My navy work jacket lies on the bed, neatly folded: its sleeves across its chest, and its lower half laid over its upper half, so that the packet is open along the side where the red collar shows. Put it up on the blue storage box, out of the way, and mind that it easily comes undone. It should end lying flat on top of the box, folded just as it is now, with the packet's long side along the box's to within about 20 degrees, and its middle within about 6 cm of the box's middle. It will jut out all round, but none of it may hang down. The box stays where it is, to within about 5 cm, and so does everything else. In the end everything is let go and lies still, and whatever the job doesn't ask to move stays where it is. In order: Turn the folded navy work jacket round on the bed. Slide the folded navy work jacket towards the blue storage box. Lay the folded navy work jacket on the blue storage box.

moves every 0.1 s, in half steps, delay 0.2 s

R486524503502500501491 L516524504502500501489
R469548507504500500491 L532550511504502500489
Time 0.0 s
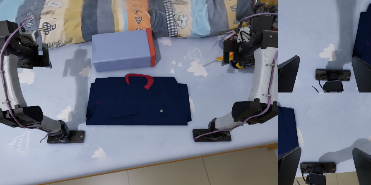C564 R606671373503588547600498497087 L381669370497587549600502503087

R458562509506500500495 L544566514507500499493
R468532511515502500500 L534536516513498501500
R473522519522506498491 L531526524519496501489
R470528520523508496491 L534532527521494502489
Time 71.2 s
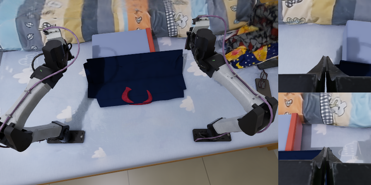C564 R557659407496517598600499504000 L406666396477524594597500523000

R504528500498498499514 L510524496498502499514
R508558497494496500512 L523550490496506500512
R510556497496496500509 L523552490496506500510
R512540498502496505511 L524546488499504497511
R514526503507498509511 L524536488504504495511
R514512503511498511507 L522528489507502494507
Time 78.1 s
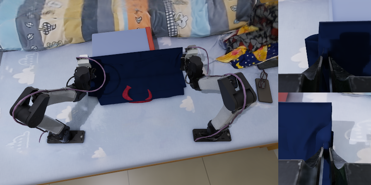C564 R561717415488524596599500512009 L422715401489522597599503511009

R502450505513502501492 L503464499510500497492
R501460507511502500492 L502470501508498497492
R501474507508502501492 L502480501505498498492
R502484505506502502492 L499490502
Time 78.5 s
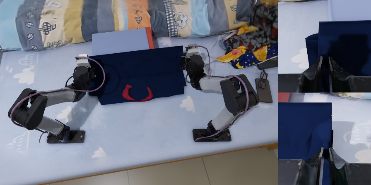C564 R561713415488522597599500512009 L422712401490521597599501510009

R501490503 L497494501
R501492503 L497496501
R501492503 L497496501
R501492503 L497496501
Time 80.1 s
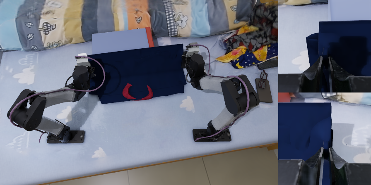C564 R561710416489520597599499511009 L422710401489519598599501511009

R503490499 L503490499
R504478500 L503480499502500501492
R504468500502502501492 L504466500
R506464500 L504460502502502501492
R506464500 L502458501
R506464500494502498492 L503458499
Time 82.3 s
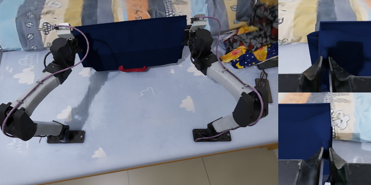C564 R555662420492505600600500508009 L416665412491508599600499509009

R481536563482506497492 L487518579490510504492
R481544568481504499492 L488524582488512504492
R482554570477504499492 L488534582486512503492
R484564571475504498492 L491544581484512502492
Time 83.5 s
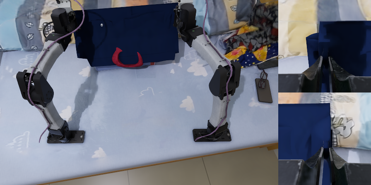C564 R549667451499521598600498501009 L409670448494524597600500506009

R496630548458496502492 L500616554467508497492
R496638542464496503492 L502624548471510497492
R498640538471498503492 L502624544477508497492
R498634538478498502492 L502618544484508498492
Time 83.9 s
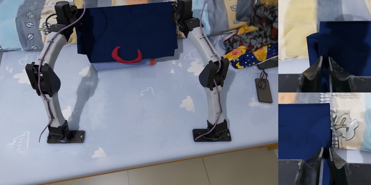C564 R548674463499530595600498501009 L409676459493533594600501507009

R498624536483498504492 L502608542490508498492
R497610533488496504492 L502594542494508498492
R495596528490496504492 L502582533494510498492
R496602526486496503492 L503586529493510497492
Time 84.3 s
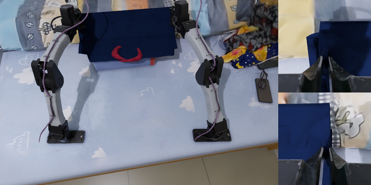C564 R548685467500535594600498501009 L409687464494537593600501506009

R497610524484498502492 L505588526492510499492
R497610523484498502492 L504590523490508498492
R498606516482496501492 L503590520487508499492
R497602512480496501492 L501592518487508499492
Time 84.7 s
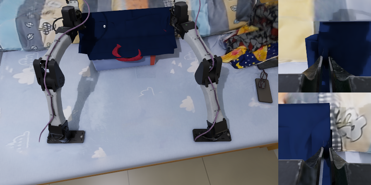C564 R548688471500533595600498501009 L408690467494535594600501506009

R495606511480496501492 L502592516486508498492
R497610512480496501492 L503596514486508498492
R496610509478496500492 L503602514484508498492
R497608507478496500492 L504600512483510500492
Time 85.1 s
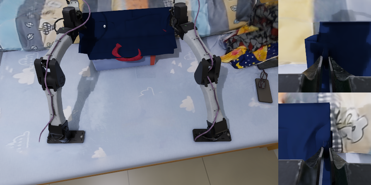C564 R548690472500532595600499501009 L408691468494534594600501506009

R495606507478496500492 L503600510481510499492
R496604505478496500492 L503598508481508499492
R497602503478496500492 L501596507481508499492
R495602502478496500492 L502596505481508499492
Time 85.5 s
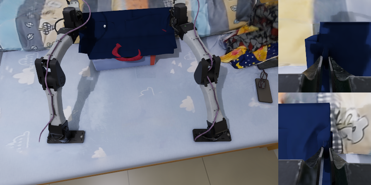C564 R548690473500532595600499501009 L408692469494533594600501506009

R495602502477496499492 L502596505481508499492
R496600500477496499492 L503592503481508499492
R496592494477496499492 L504584495480506501492
R497582486477496497492 L503574488478504502492
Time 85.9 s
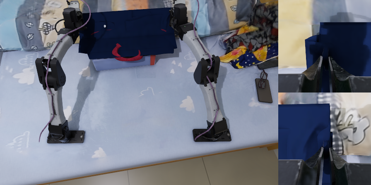C564 R548692474499531595600500501010 L408694471495532595600500505009

R496574483478498495491 L503564482477502504492
R497566481479498494491 L502556479480502503492
R496554483481498494491 L502544479481502503492
R498542484484498496491 L503530482486502503492
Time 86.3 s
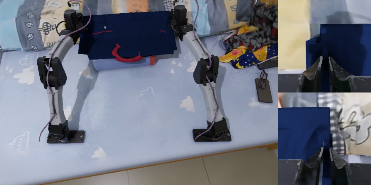C564 R548697475498533594600501502010 L408699472497533594600499504009

R500522489491500496491 L505514489493502501492
R502504494 L503498497
R503488499 L503482503
R505480504505502498491 L501474507508500501492
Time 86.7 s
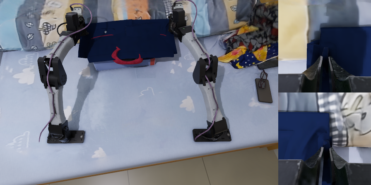C564 R548705473498543590600500503010 L408707469497544590600500503009

R504478506507502499491 L501472507509500499492
R504476506507502499492 L501472509509500499492
R504476506507502499491 L501472507509500499492
R504476506507502499491 L501472507509500499492
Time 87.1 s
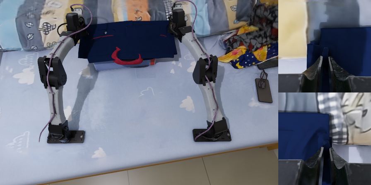C564 R548706472498543590600500503010 L408707469498544590600500503009

R504476506507502499491 L501474507509498499492
R504478506507502499491 L501474507509500499492
R502478505506502500531 L501474507509500499531
R502478505506500500531 L500476506509500499531
R498478506506498502524 L501476507506500500525
R490484503505494504500 L500478506506500500500
R488484502505494504500 L500480504
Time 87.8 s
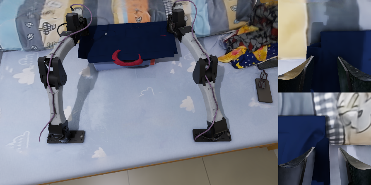C564 R550705473501543591600498500039 L408707469498543590600500502039

R488488502503494503500 L500482504
R488488502503494503500 L500482504
R493468491503496503500 L497464492
R497446481 L497442481
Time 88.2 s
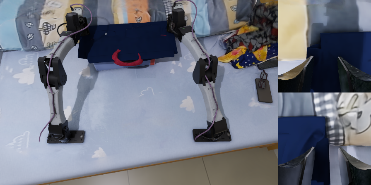C564 R550705473501542591600498500039 L408706469498542591600500502039

R504422465 L495418465
R508398449 L492396449
R513378430 L487386430
R513370419 L486396417
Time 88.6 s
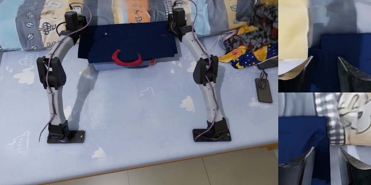C564 R550702472500542591600499501039 L408701468498541591600500502039

R513378410 L484414407491500501500
R512386408 L482430406485500500500
R511396409492498499500 L480434410482500501500
R515400411488500497500 L477432413480498501500
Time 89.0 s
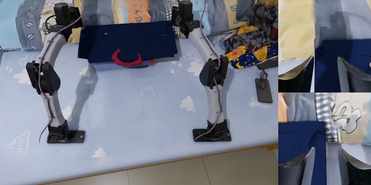C564 R552681463499537593600500501039 L407677459498533594600499502039

R512434434488500497500 L481454436482498501500
R508458449490500498500 L484476455487498501500
R504496463488500497500 L486504466487498501500
R503504471488500497500 L486518475487498501500
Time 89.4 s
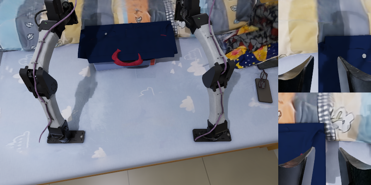C564 R553665454498536593600501502039 L406665450498535594600500502039

R502496475492500499500 L487516480487498501500
R501492477 L486514481489498500500
R499490482 L489508485491498501500
R499486487 L493498491
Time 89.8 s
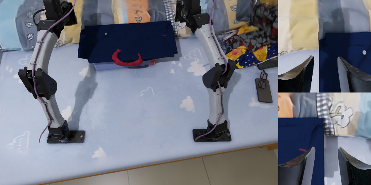C564 R554667452498540591600499502039 L405666448498538592600500503039

R501482492 L499494493
R502478494 L501488498
R503480497 L500488500
R503488499 L500488500
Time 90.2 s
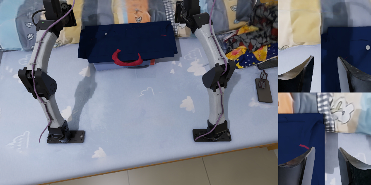C564 R553667450498543590600499503039 L404668447497542590600501503039

L502492501
R501504503 L502494501
R500506504
R500506504
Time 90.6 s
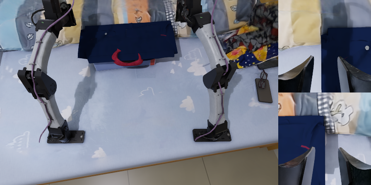C564 R553665450498541591600500502039 L404667447497542591600501503039

R500506504
R500506504
R500506504
R500506504
R500506504
R500508504
R501508503
R500508504
R501508503
R501508503
R501508503
R501508503
R501508503
R501508503
R501508503
R499506502
